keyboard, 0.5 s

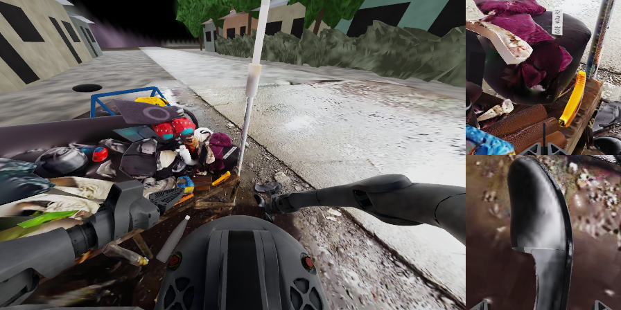R 227 876 436, -10 93 36, 97 0 25, 67. L -194 416 275, 43 50 75, 87 1 -50, 1. Base. Camera 967, 0 66 75, 100 0 0

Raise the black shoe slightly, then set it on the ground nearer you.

R> a3 f20 w8 L> x1
